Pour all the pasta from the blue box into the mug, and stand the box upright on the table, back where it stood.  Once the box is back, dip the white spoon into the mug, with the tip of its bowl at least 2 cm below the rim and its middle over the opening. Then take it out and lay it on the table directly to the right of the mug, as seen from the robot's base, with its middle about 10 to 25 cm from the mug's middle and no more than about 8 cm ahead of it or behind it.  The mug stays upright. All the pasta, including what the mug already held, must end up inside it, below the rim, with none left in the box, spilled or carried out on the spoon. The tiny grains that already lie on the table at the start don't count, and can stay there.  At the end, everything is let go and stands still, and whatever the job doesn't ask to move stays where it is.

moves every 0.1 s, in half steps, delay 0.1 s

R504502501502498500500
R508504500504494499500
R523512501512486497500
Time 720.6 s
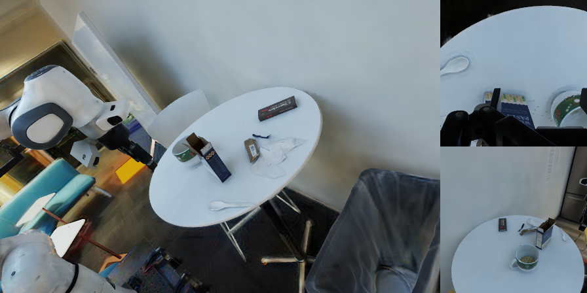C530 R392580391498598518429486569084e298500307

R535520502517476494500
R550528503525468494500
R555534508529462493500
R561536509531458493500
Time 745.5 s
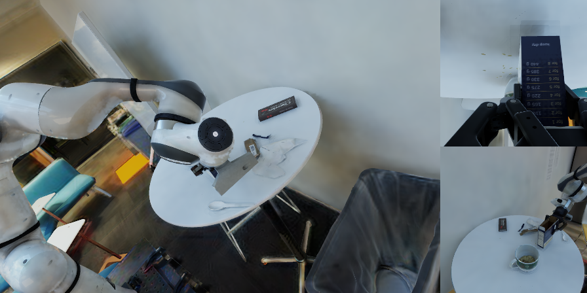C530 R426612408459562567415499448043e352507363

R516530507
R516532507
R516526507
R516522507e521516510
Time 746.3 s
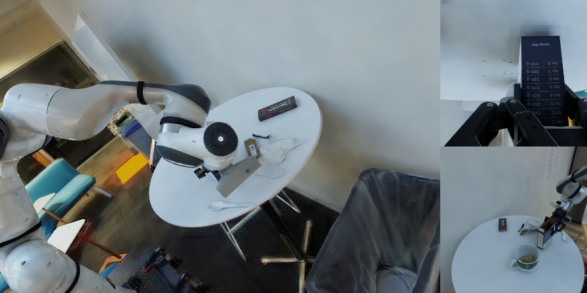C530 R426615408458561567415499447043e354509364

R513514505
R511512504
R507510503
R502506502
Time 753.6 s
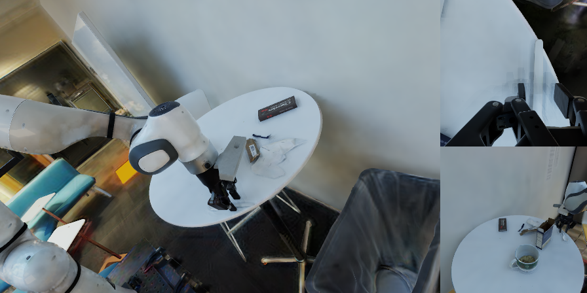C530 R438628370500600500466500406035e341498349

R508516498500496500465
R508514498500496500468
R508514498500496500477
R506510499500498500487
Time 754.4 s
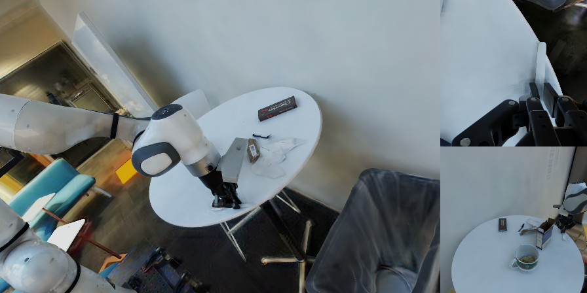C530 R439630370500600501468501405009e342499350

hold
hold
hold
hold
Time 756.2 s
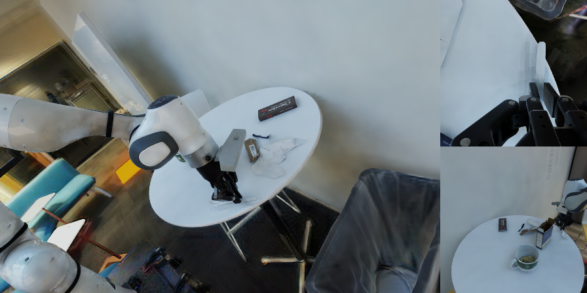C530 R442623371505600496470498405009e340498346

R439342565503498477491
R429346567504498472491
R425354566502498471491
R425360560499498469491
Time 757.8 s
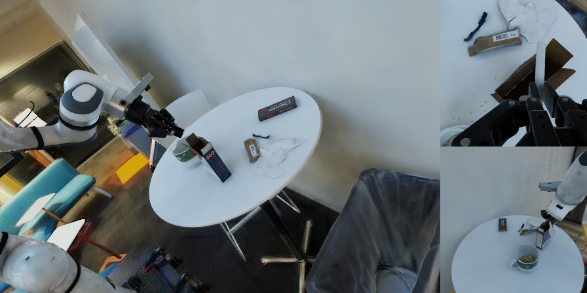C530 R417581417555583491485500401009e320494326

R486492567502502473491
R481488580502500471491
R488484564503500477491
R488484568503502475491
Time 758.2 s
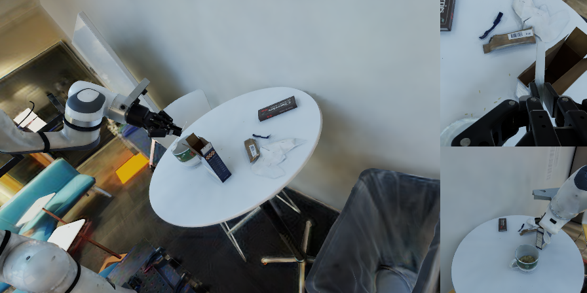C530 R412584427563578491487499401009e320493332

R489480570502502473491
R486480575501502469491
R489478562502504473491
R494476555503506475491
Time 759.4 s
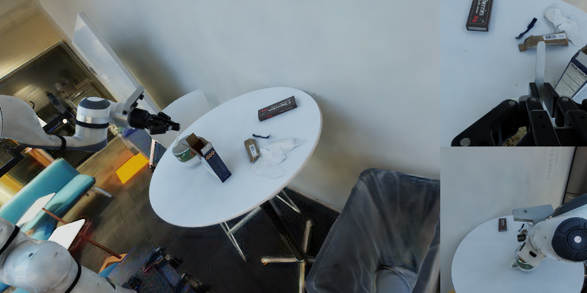C530 R404588449576565492492497400009e324495350

R505462515506506482491
R505462515506504482491
R507462513507506484491
R508460507507506486491
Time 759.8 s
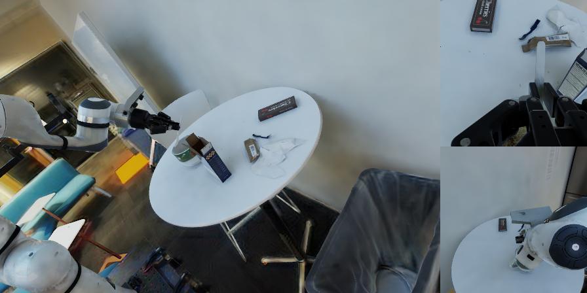C530 R403588451577563493493497400009e324496352

R511458504507506486491
R511458502507506486491
R510458500507506486491
R510460500507506486491
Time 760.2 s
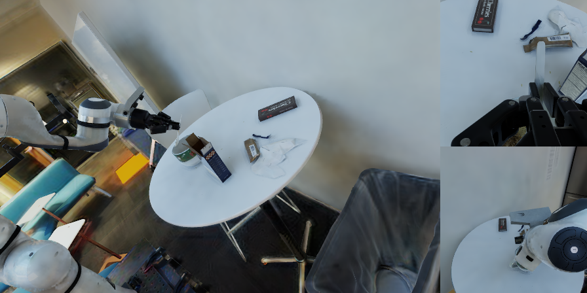C530 R404588452578562493493497400009e324496352

R506466499506504490491
R503476497505504495491
R503484495
R503490493
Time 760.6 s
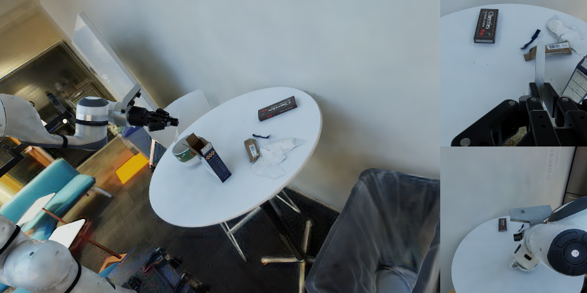C530 R404584453581559492490500400009e324496352

R503496493
R501500494
R499502496
R497504497
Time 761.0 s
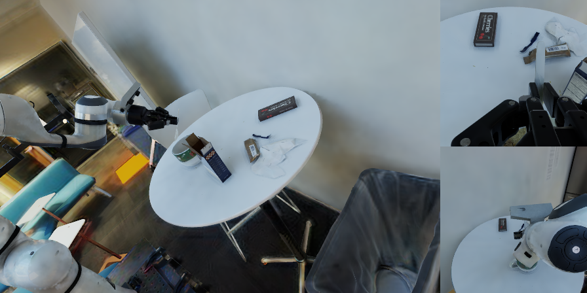C530 R405583452581558492490501401009e324496352

R497504497
R497504497
R497504497
hold
hold
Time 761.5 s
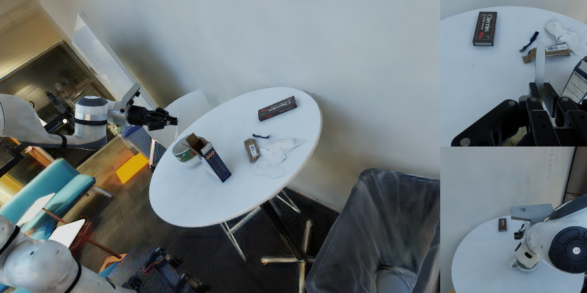C530 R405583452581558492490501401009e324496352

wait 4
R500508502
R500516502
R500536502
R501550504
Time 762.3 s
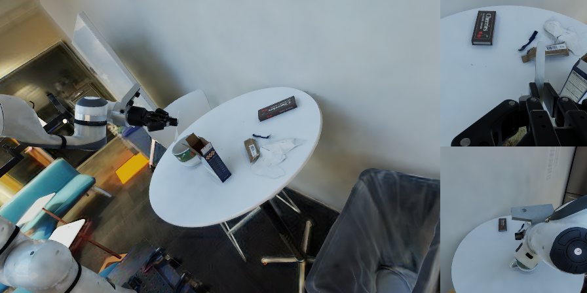C530 R404584451581559492490500401009e324495351

R502552508
R505552511
R505548513
R505544515
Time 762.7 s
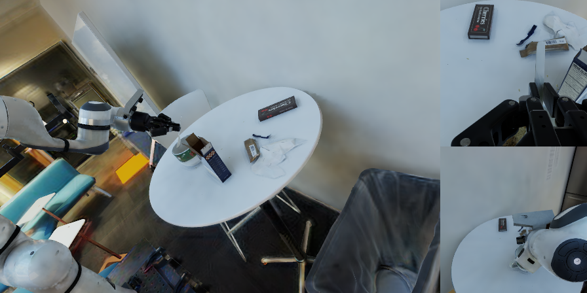C530 R404590450581559492490499401009e324496353

R505540515
R505536515
R505530515
R505530513
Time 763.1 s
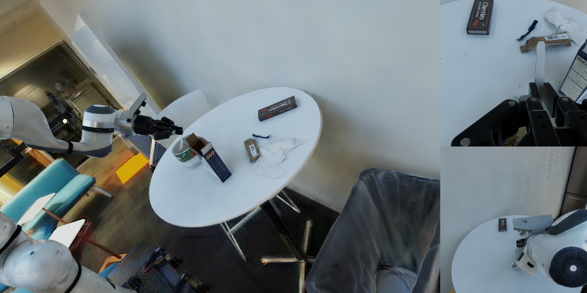C530 R404594450581559491490499401009e325496355

R505530513
R505528513
R505524513
R505518513
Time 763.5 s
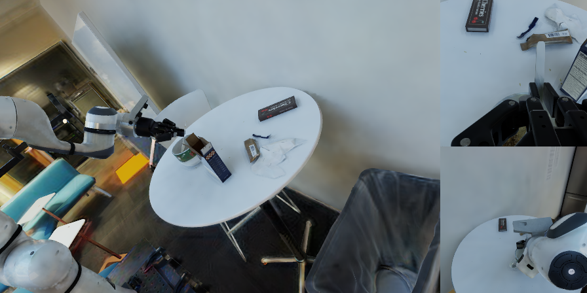C530 R404596450581558491490499401009e325497356

R505514513
R505514513
R505512511
R504508509
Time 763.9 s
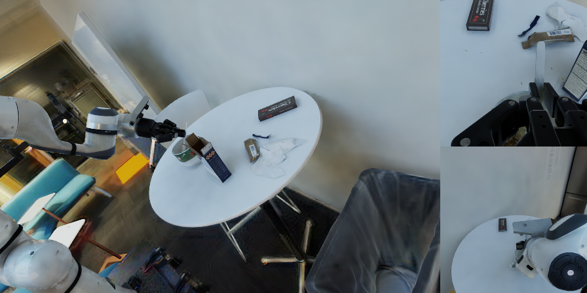C530 R404598451581559492490500400009e325497357

R504502509
R504498507
R502496508
R501498504
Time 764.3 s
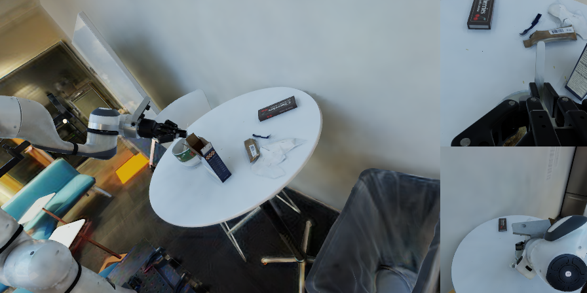C530 R405598452581559493490501401009e326497358

hold
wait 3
R500490498
R500482498
R500456498
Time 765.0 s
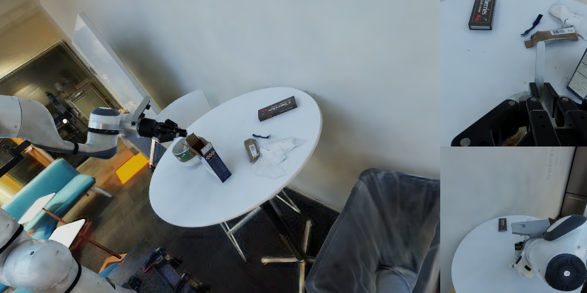C530 R405598452581559493490501401009e326497358

R499434496
R508422488495498507491
R513416477492496512491
R531440466493492522491
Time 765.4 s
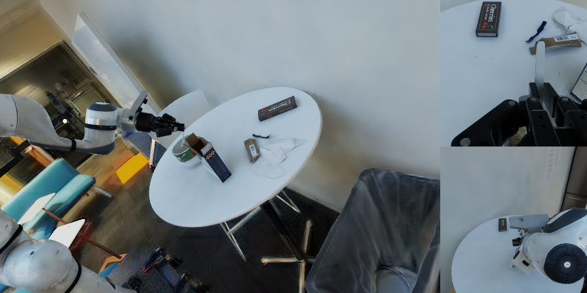C530 R407590454580560494491502400009e326497355

R544464459493490532491
R558496458493486543491
R569512458494482548491
R574522463494480548491
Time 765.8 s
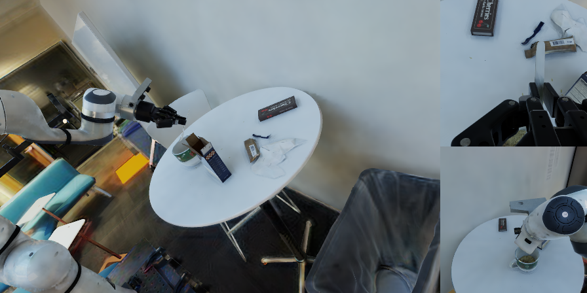C530 R415587449568573496495498400009e327496351

R572524466494480548491
R570528472494478548491
R567536481495478550491
R562552492497478550491
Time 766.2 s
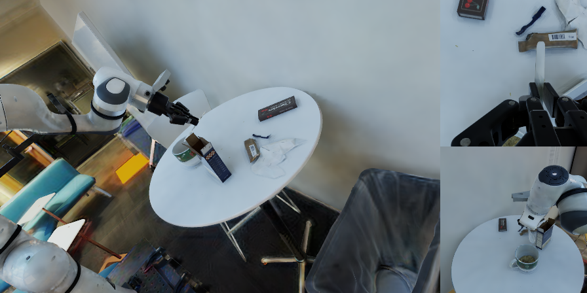C530 R426591442548588499504496400009e331496351

R556568502496478548491
R539586512496478546491
R525598519495478544491
R513586520494482536491
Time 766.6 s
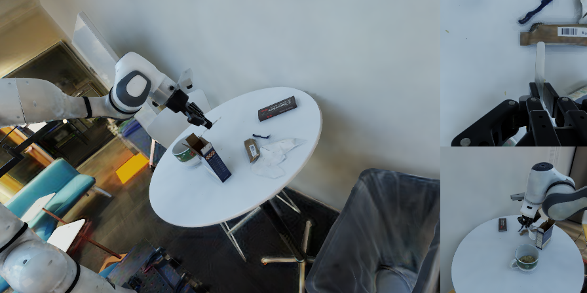C530 R434601441527596502513498401009e338500359

R504584520494484536491
R498584519494484536491
R496570517497486533491
R493568516498488529491
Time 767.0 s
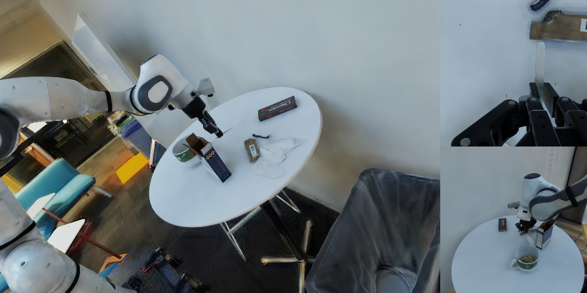C530 R436614443513599501519498402009e345506367

R490560512499490525491e551534519
R486552511499490523491e547528510
R485540507500492520491
R486530503500492516491
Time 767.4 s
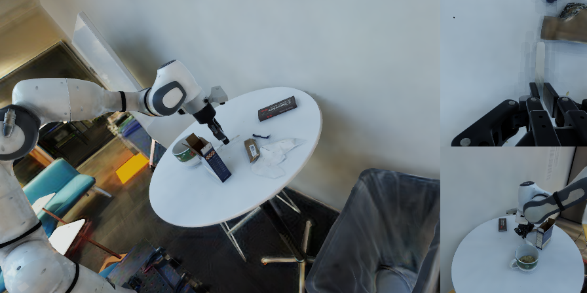C530 R437624444506600500522499402009e351510371

R484522503501494512491
R480518504501494512491
R481516506502494510491
R483516506502494510491
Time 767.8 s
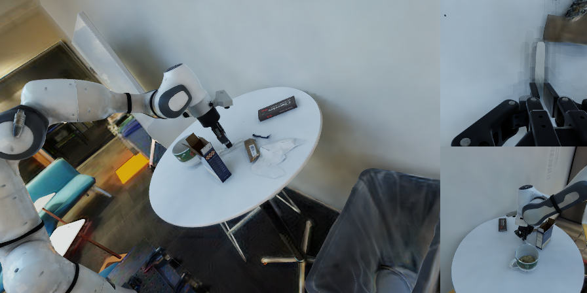C530 R436627444504600499522498403009e353512371

R485512505502494510491e521504485
R485512505504496509491e523504483
R488512503504496507491
R492508500
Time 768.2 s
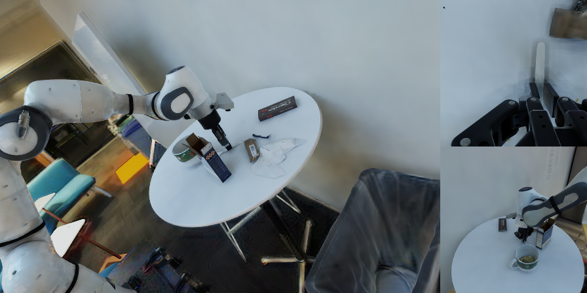C530 R435629444502600500523500403009e355512371

R492506502
R491506504
R491504504
R491504504
R491504504
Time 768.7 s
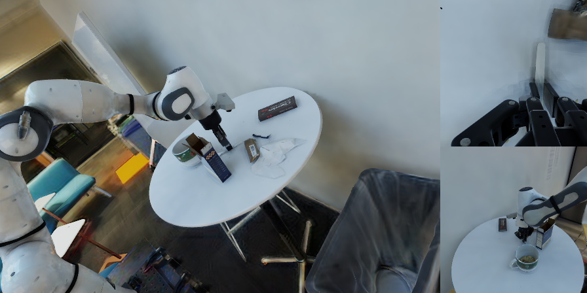C530 R435630444501600500523500403009e355513370

R492504502
R494504501
R496504499
R496504499
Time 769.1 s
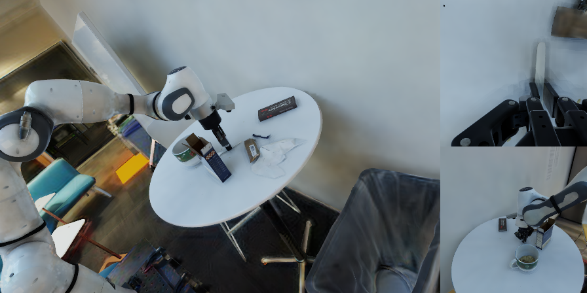C530 R435630444501600501524501403009e356513370

R496504499
R496504499
R498504498
R498502498
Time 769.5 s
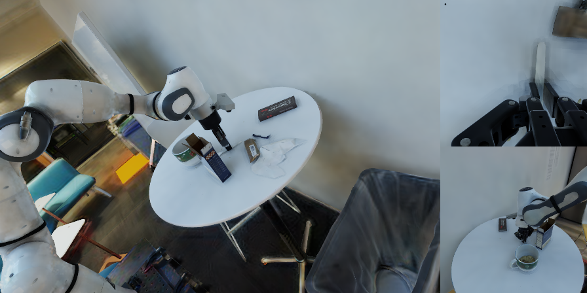C530 R435630444500600501525501403009e356513370

R498502498
R498502498
R498502498
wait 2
R498500498498500500516
R498500498498500500516
R498500498498500500515
R500498498498500500507
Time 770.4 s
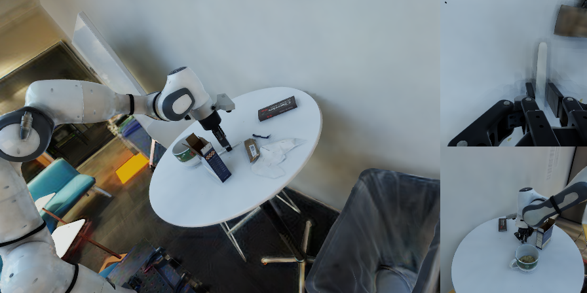C530 R434630445500600501525501403025e356513370

R501488496
R501478496
R503446495e497484476
R505416497e489476468
R514380497
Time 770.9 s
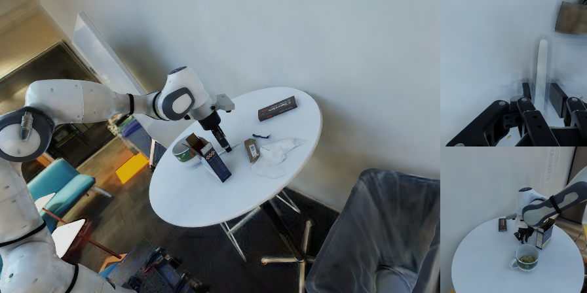C530 R434629444499600500526500403025e356512369

R521354493
R525350492501504496540
R526356490501504496540
R523386491502502498540
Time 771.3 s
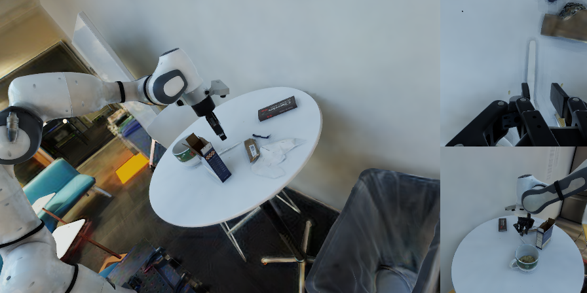C530 R437613444499600500525500403031e355510366

R517414492500502498540
R511444495500500498538
R506464499500500498529
R504472499502500498520
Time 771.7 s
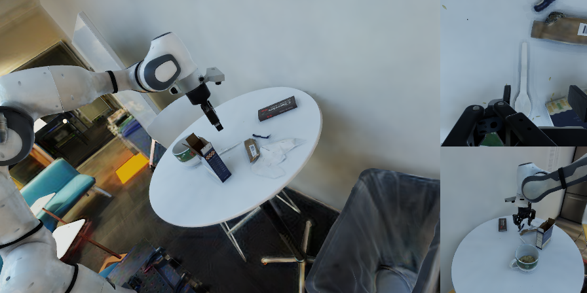C530 R439603443499600500524500403068e353508364

R504474499502500498511
R504474499
R504474499
R503476497
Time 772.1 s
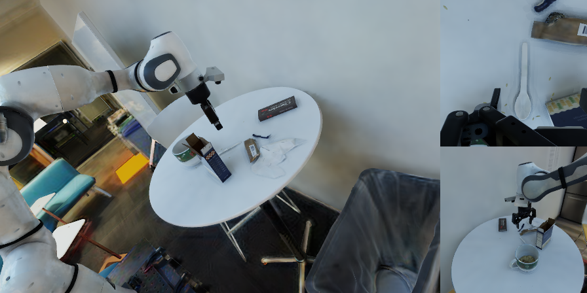C530 R439603444500600500524500403084e353508364

R501482496
R499488496
R499496496
hold
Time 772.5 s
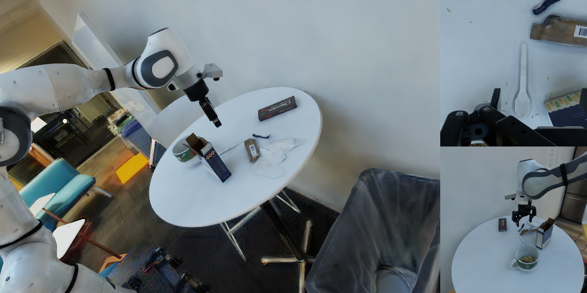C530 R439600443500600501524501403084e353508363

R498504498
R498504498
R498504498
R500504498
R500504498
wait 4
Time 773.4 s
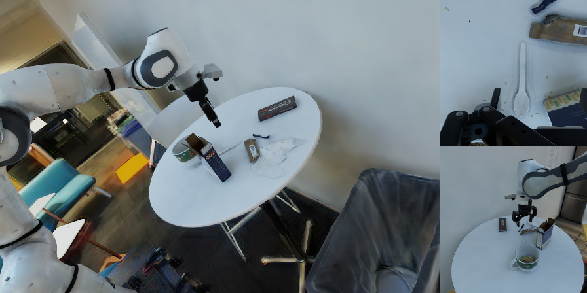C530 R439600443500600500524500403084e353507363

hold
hold
hold
hold
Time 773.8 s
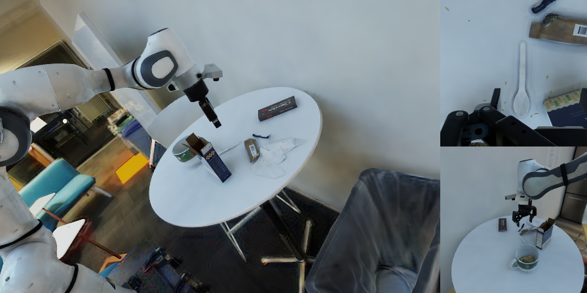C530 R439600443500600500524500403084e353507363

hold
hold
hold
hold
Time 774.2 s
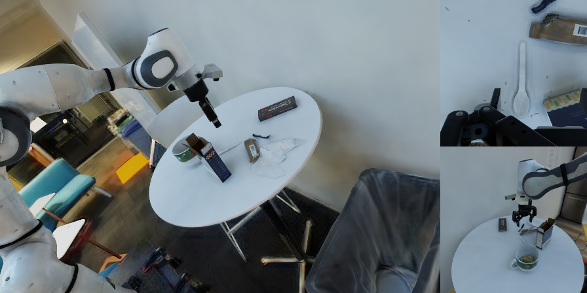C530 R439600443500600500524500403084e353507363

hold
hold
hold
hold
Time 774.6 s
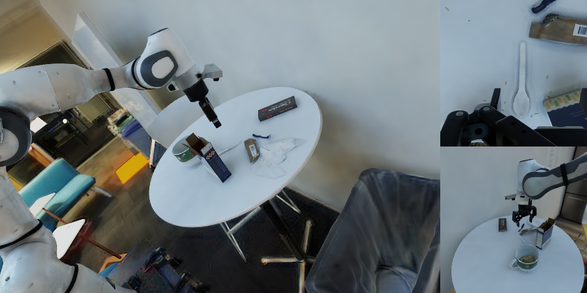C530 R439600443500600500524500403084e353507363

done
